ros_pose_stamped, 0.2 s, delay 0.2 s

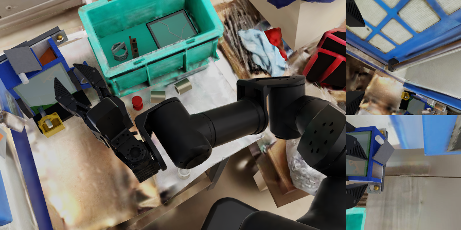R 546 -212 253, 92 -35 -18, -35 -94 2, 43. L 265 227 540, 56 -11 -82, -18 -98 1, 108. Camera 178 19 1032, 16 -31 -94, -88 -47 0
right_pose: {position: {x: 0.5461, y: -0.2119, z: 0.2528}, orientation: {x: 0.759, y: -0.130, z: 0.627, w: 0.121}}
right_gripper: {position: 0.0431}
left_pose: {position: {x: 0.2650, y: 0.2274, z: 0.5399}, orientation: {x: 0.950, y: -0.082, z: 0.298, w: 0.032}}
left_gripper: {position: 0.1078}

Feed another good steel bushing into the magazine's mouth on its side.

right_pose: {position: {x: 0.5015, y: -0.2140, z: 0.2121}, orientation: {x: 0.839, y: -0.059, z: 0.538, w: 0.056}}
right_gripper: {position: 0.0437}
